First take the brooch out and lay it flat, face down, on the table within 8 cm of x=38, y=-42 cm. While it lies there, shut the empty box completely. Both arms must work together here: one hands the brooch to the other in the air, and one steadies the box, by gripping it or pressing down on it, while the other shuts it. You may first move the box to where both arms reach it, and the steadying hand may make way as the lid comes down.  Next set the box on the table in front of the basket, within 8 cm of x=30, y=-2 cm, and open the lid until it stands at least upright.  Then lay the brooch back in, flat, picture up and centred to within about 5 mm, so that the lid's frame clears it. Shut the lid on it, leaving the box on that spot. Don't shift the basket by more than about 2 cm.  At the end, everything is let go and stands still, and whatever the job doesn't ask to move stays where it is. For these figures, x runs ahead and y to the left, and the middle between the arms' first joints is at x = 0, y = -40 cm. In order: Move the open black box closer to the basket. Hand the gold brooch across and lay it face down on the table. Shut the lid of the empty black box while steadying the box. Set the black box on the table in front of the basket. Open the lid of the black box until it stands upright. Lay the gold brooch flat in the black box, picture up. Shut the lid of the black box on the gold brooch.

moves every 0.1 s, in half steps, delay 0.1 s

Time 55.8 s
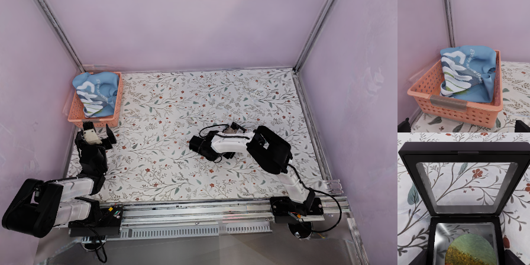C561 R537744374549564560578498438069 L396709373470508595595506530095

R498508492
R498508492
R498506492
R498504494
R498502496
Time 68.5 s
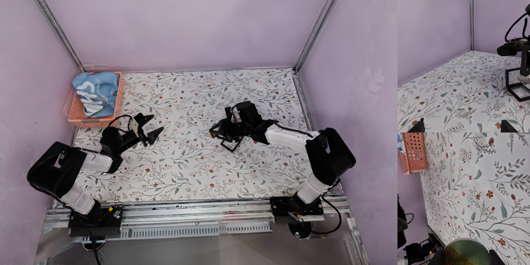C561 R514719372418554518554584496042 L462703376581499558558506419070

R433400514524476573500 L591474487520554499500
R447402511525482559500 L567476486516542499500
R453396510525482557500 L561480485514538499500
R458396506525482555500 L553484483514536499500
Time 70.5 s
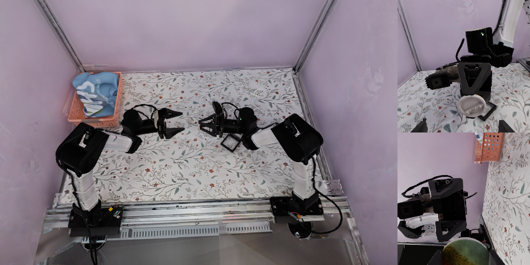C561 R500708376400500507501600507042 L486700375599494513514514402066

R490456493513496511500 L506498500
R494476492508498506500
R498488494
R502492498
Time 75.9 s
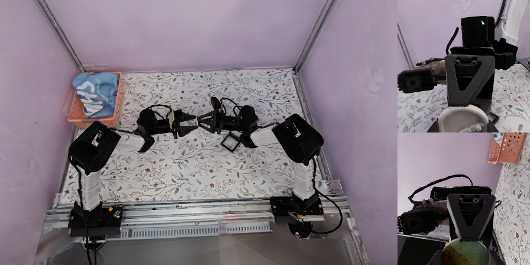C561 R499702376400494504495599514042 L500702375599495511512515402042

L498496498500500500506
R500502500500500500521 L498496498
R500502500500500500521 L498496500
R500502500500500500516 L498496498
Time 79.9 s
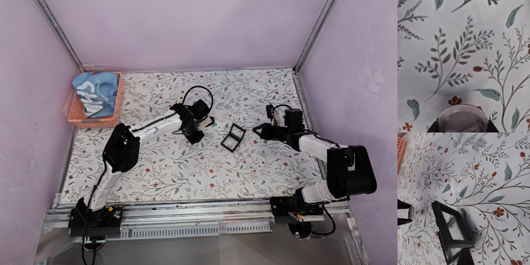C561 R561727380434558547573563525000 L498739376519597514555501417042

R502514508511502491500 L497538490492500506500
R500510506508500492500 L497542490492500506500
R498504506508498494500 L497544490494500506500
R498498506506498496500 L496544492494500506500
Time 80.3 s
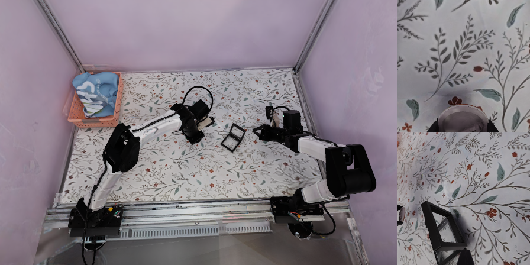C561 R561729381437559550576560524000 L498740376519597514555501417042

R498498504506498496500 L495544490492500508500
R496500504506496496500 L495540490492500508500
R496498504506496498500 L495540490492500508500
R496498502 L495538490492500506500
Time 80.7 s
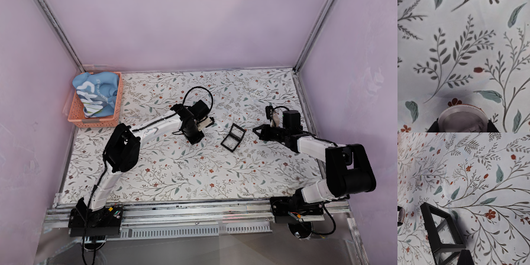C561 R561729381437559551577559525000 L498741376519597513555501417042

L497532490494500506500
L498518494
L500506496
hold
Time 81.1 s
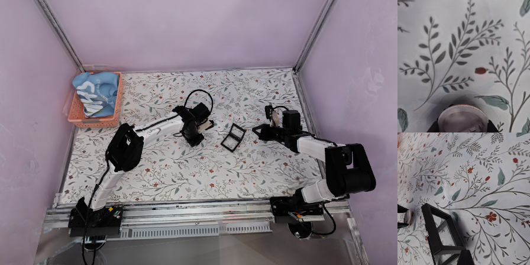C561 R561729381437559551577558527000 L497745375516598511555500417042

hold
hold
hold
L500498500500500500514
L500498500500500500514
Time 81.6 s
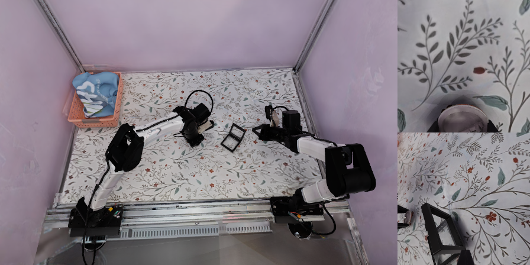C561 R561729381437559551577558528000 L497745375516598511555500417044

L500498500500500500511
hold
hold
hold
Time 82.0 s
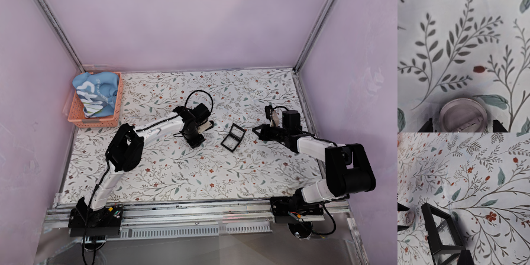C561 R561729381437559551577558528000 L497746374516598510555500417055

L498448498
L492398494
L491358483504498494500
L487336471509496490500
L504378468517492481510
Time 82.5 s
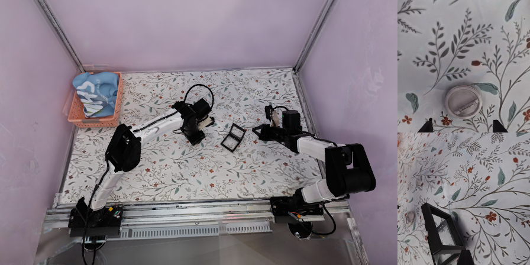C561 R561729381437559551577558528000 L497736374516598511556500417055

L529422476526488471510
L549478483532486466514
L564510493534484462509
L576512506540482456513
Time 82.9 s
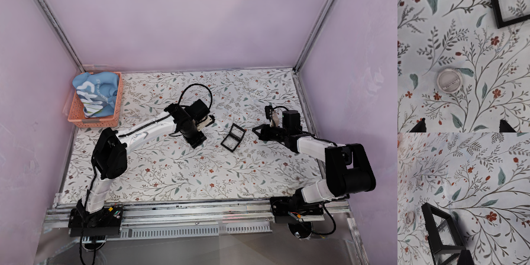C561 R561729381437559551577558528000 L499727367524595519558502419070

L583492514545480450508
L587470521549478445512
L591458521551478441508
L585452517551478441512
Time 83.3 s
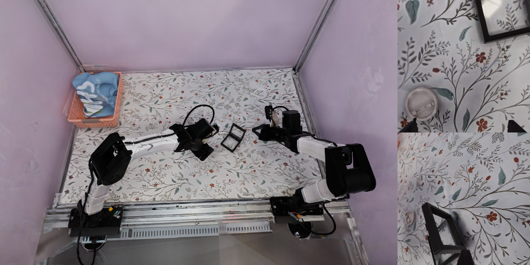C561 R561729381437559551576558528000 L507736363534588533564505423084

L579452512549476441508
L574452510547478442505
L565452513543478444500
L553456515539480450500
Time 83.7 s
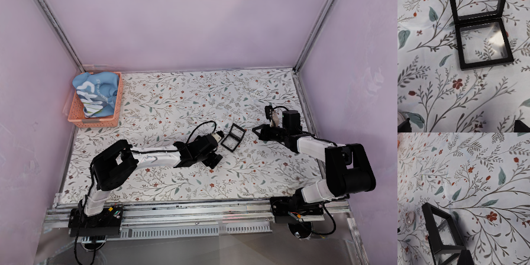C561 R561729381437559551576558528000 L518737360547572551569506428094

L541470516532482460500
L529488516526484467500
L519496513519486475500
L512498509517488479500
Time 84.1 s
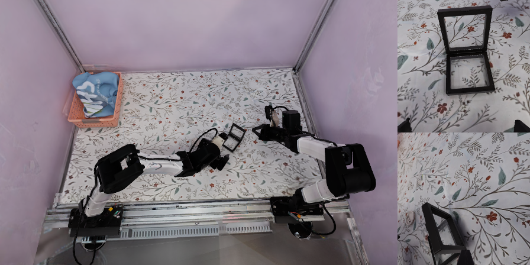C561 R561729381437559551576558528000 L525735360554557562574503433094

L510496507515488481500
L510496505515490481500
L510500503515490481500
L504500504513492485500
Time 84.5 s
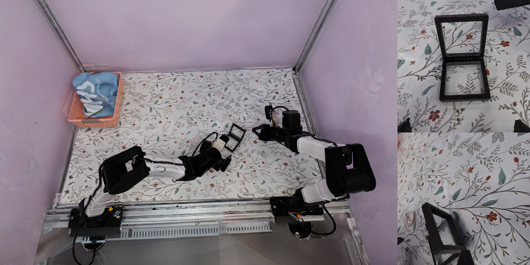C561 R561729381437559551576558528000 L527736360556550566576502435094

L500496508511492489500
L495492510507494490500
L493490510506494492500
L494492508504494492500
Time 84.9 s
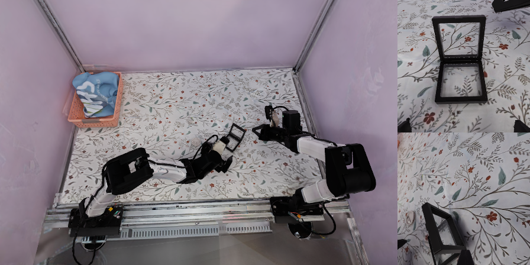C561 R561729381437559551576558528000 L528737360556547568577501436094

L494494508504494494500
L494494506504496494500
L496496504
L498498502
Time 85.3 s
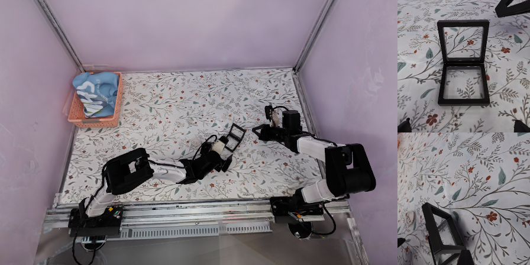C561 R561729381437559551576558528000 L528736360556545570578501437094

hold
hold
hold
hold
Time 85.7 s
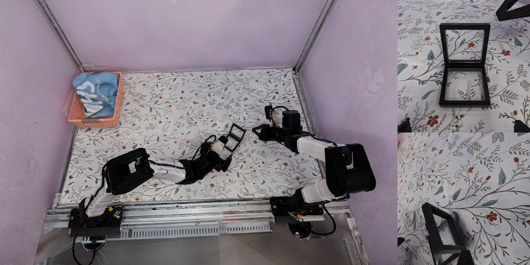C561 R561729381437559551576558528000 L528736361556543571578500438094

hold
R494508504 L509516511
R488516505 L519530521
R483522509 L530540530
R483526513 L544534536
R487522517 L542510538502502494500
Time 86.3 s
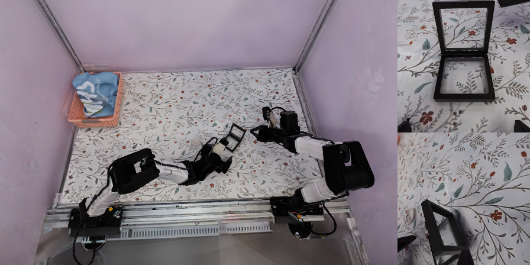C561 R559731381436559548576559529000 L529744362554546570579502438094

R487520521504506498500 L538496534502502492500
R489518523504506498500 L529494526502504496500
R489520525504506498500 L525496519502504496500
R489520525504506498500 L521498515
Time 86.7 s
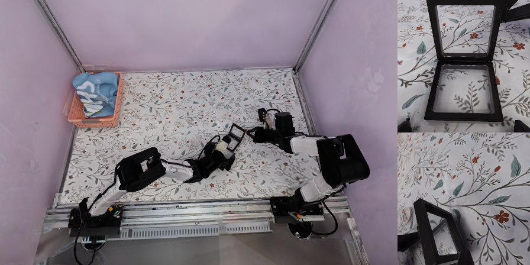C561 R555735381435560547575559529000 L532746366554544572580500439094

R487516527506506498500 L519500513
R491506526508506498500 L515500511
R499498526508506498500 L514500509
R505492526508508498500 L512500509498506502495
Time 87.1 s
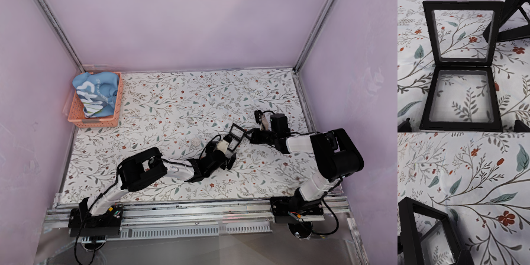C561 R553739381435561546575559528000 L534746367555543572580500440094

R505492524508508498500 L512500507498506502495
R505492522506506498500 L512500507498506502492
R505494520506506498500 L508500504498504502492
R503494518504504500500 L506500500500504502492
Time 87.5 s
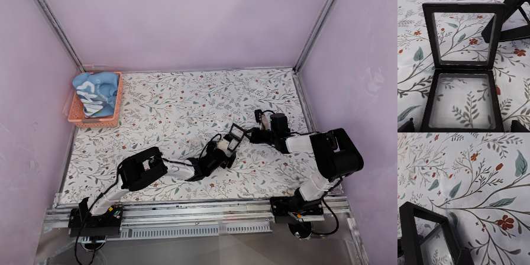C561 R553739382436560548576559528000 L534746368555543572579500439086

R503494516504504500500 L502500498500502502492
R501492512 L502500498500502502492
R501490512 L500500498500502502492
R500492508 L500500500500500500492
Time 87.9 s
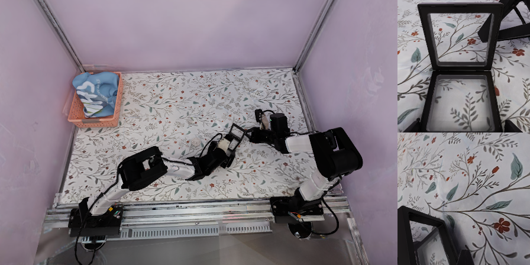C561 R553739383437560549577558528000 L535746368556544571578500438075

R500494504 L500500500500500500492
L498500500500500500492
L498500500500500500492
L498500500500498500495
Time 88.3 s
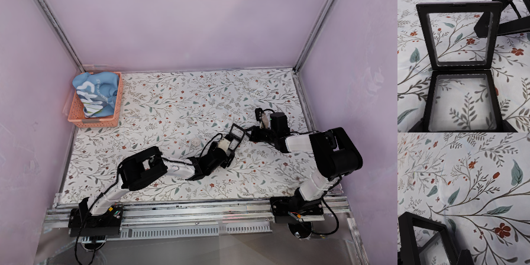C561 R553738384437559550577558528000 L535746368556544570578501438070

L498500500500498500495
R495488486 L498500500500500500506
R485474473
R480470465
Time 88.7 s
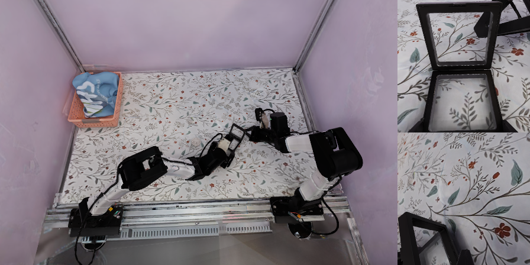C561 R553738384437559550577558528000 L535746368556544570578501438069

R472474456
R475498451
R479524445490502495500
R481534443488502495500
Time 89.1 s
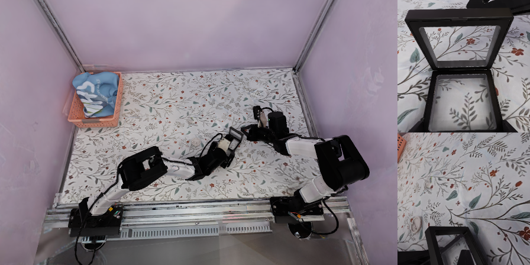C561 R548731382436556552575558531000 L535746368556544570578501438069

R481532447492502498500
R480526455
R482524461
R487518473
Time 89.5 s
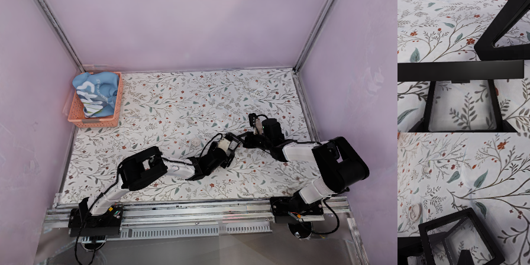C561 R544735375436559549576558529000 L535746368556544570578501438069

R495512484 L500500500500500500514
R503512488 L500500500500500500507
R505514486
R505518484
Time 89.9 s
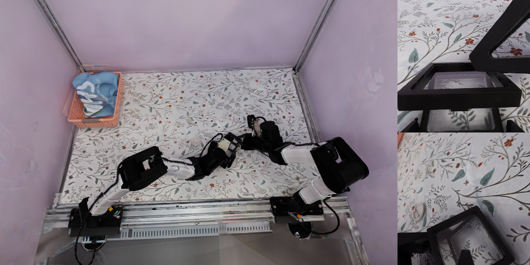C561 R543735374436557551576558529000 L535746368556544570578500437078

R505518482496500496500
R503516484
R501510490
R498512492
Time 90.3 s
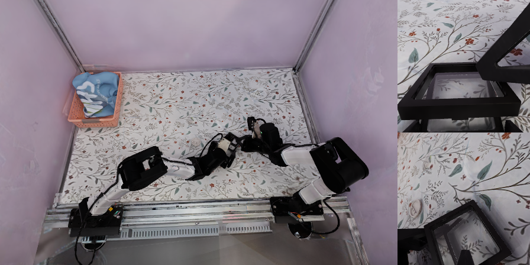C561 R543737372437559550576558529000 L535746368556544570578500437077

R496516492
R494516492
R494518496
R496516500
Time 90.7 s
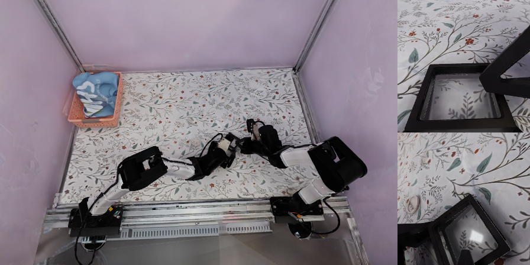C561 R543739370437560550577557529000 L535746368556544570578500437077

R498512502
R498514500
R496512500
R496512500
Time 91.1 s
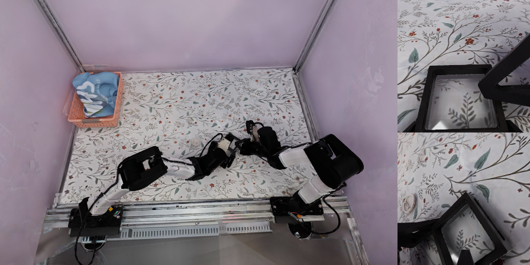C561 R542741370437559550577557529000 L535746368556544570578500437077

R498512498
R502510496
R502510496
R502510496
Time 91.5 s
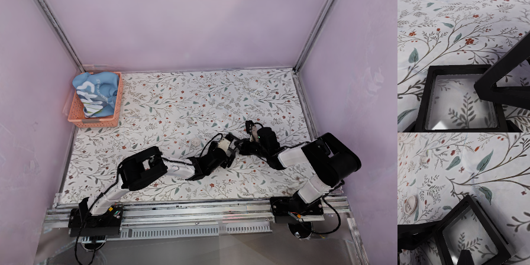C561 R542741371436558551576558530000 L535746368556544570578500437077

R502510496 L498500500500498500495
R502510496 L498500500500498500495
R502510496 L498502500500500500492
R504510496 L500500498500500500492
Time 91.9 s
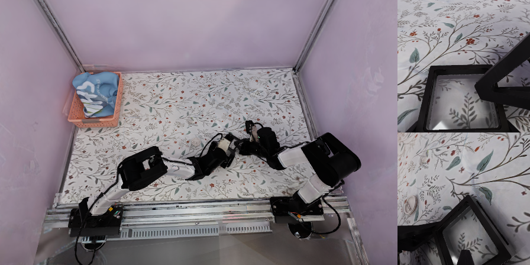C561 R542741371436558551576558530000 L535746368556544570578501437072

R504510496 L500500498500500500492
R504510494 L500500498500500500492
R504510494 L500500498500500500495
R504510494 L500500498500500500495
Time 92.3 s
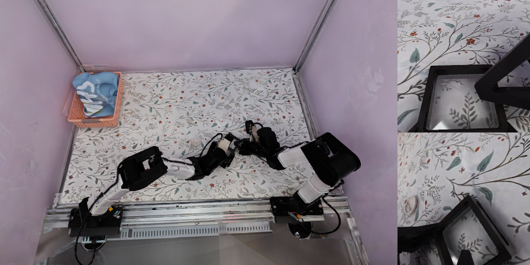C561 R542741371436557551576558530000 L535746368556544570578501437070

R504510494 L500500498500500500506
R504510496
R504508496
R504508494
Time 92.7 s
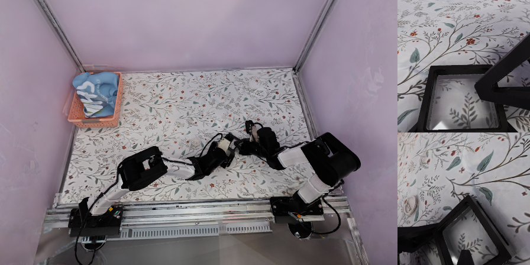C561 R542741371436557551576558530000 L535746368556544570578501438070

R504508494
R504508496
R504508496
R504508496
R502508496
R502506496
R502506496
R511480487
R519452475
R528428465
R523428473
R525420489508498506500
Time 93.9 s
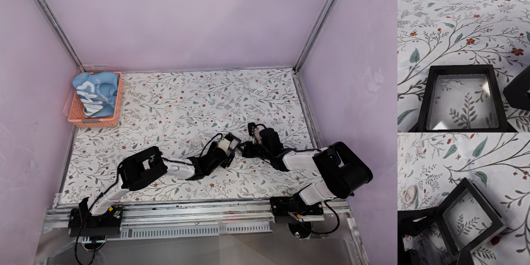C561 R545738365439563548578557526000 L535746368556544570578501437070

R532426496510498507500
R524434501512498507500 L498472500
R502438506518494509500 L496444500
R485448511517492511500 L494416498
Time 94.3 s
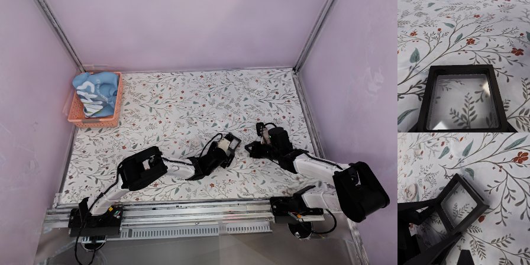C561 R552734362442566548580556521000 L535746368556544570578501438070

R481454517517492511500 L496392498
R479450523521492513500 L488374499502500494500
R479446525523492513500 L476370499502500492500
R479446527523494513500 L474394497502500492500
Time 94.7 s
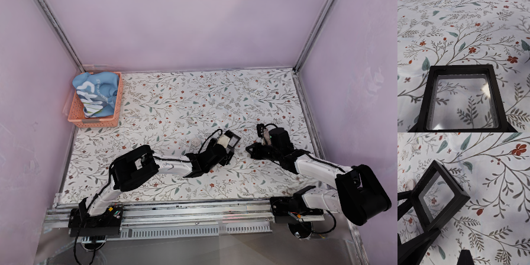C561 R553734360442567545580556521000 L532735367555546570578502438070

R481450527521494511500 L462408498502500494500
R485456525520498509500 L452420499502502494500
R489466521516498507500 L450432499
R493474518510500505500 L442440499502506492500
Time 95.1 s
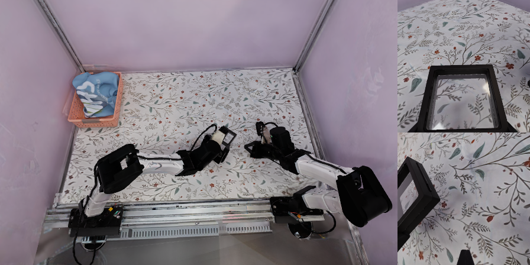C561 R551730362438562547578557526000 L525725365554547570579503438070

R495482514506500502500 L438448497503510490500
R498490508 L434462493502514492500
R492496506500498496510 L436462495505516488500
R484498503497496490510 L442456497509516484500
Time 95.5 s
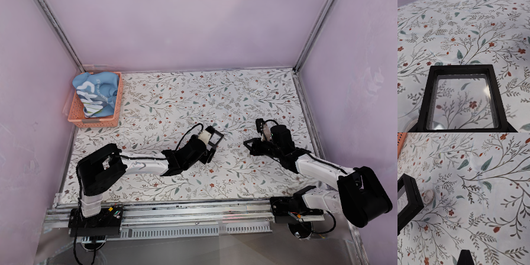C561 R549727364436559550576558530001 L511725364553550568578503437070

R474498505495494486508 L440456495509518482500
R480510499493494486500 L468452498511516483500
R484522491489496481510 L470452498511516483500
R489528489487496477510 L466452496511518483500
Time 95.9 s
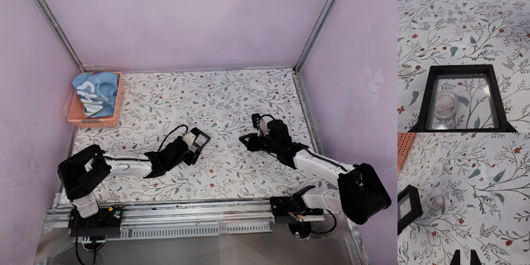C561 R545722367435558549576556534011 L498726362555551566576502435070

R478522493489494475507 L444462493511518485500
R486520493489496479500 L462458498511516487500
R488524491489496477510 L466454500511516485500
R490526491489496475510 L466456494511520485500
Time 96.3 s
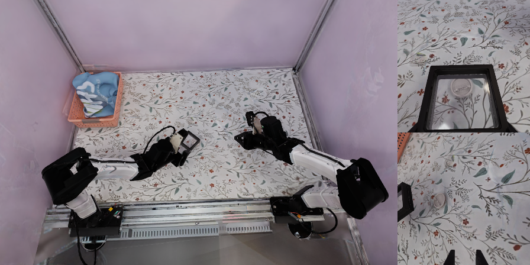C561 R541721367436562546577552537021 L486726361558551564574501432070

R480524493489494473507 L444466491511520487500
R488524491489496477500 L460464496511518487500
R491526489489496477510 L466462496513520487500
R493526490489496475510 L464462492513522487500
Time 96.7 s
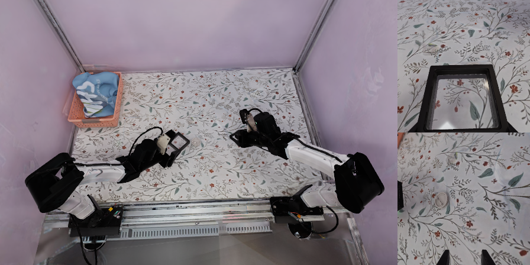C561 R537720368439566543579547539031 L475726360561550562571500430070

R482524493489494473506 L443470489511522489500
R488524491489494477500 L462466494511518489500
R491528489489494475510 L466468492513522489500
R493530488489494475510 L463476488510524493500
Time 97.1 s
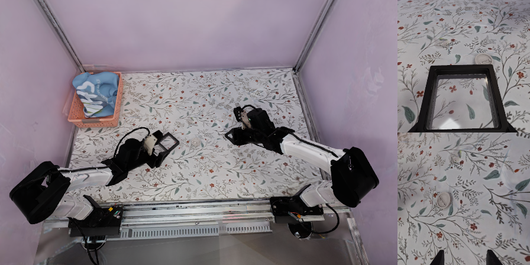C561 R532718369441570540580543542040 L464726359564548560569499428070

R485526489489492473507 L441486483508526492500
R491528489491496478500 L462480490510522493500
R493530490491496476510 L465484486508526494500
R493532490491496474510 L461492484506528496500
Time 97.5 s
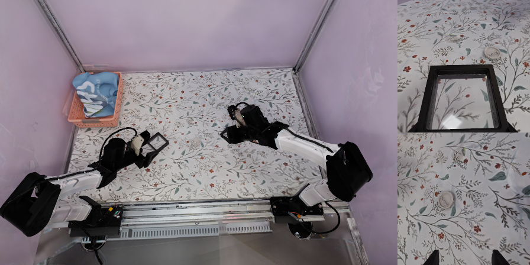C561 R529718370444574537580539545050 L453725358566546559567498426070

R484528491489494471506 L441498483506526496500
R482528493491492472505 L431498482506526496500
R484532491490492469505 L437496477506532496500
R489536487490492469500 L437496473506534496500
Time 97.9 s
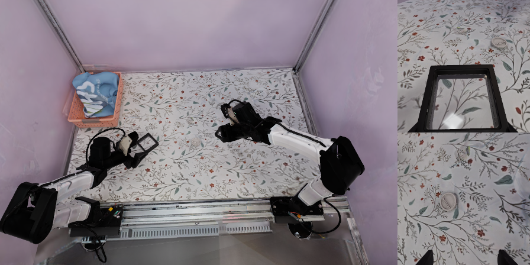C561 R524717371447577535581534548060 L440727359567546558566498425070

R497536486489494473500 L467492472506534494500
R499538484491494474500 L469486472506534494500
R497536486491494472500 L465478476508536492500
R487536489492492470500 L441474483510532493500
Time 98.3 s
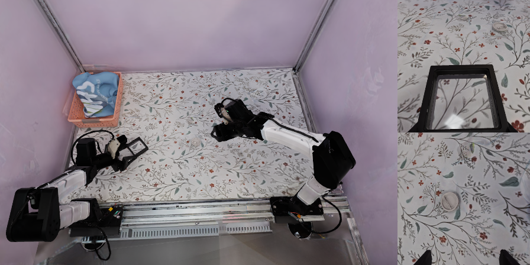C561 R520718372451581531581529551062 L429730355570548553561497421070

R493534488491494474500 L460472490510528493500
R497538488491494474500 L467480480511530491500
R497540486492494470500 L465488476511530489500
R491538489491492472500 L453490483511524489500
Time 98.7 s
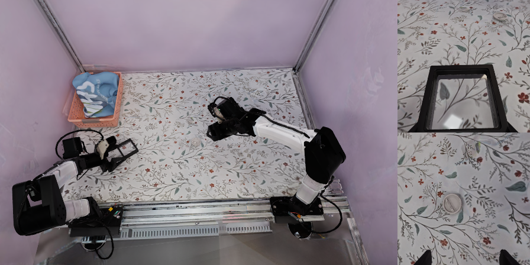C561 R516719373455585529581524554062 L419731354572549549557497418070

R483544489492490468500 L447498487513520489500
R487548485492490466500 L453502485515520487500
R493546486492492468500 L467498488515516487500
R491548485492490466500 L484504497517512487500
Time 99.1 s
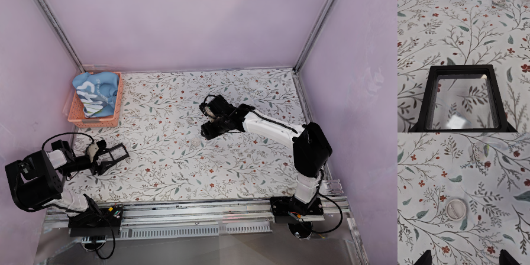C561 R509721375460588526579519558062 L408736352574550544553495416070

R491548485492490464500 L504508502519510489500
R497542488492492468500 L507502510517508487500
R499546484492492468500 L507502512515504487500
R505546480490492465500 L507496512515502487500
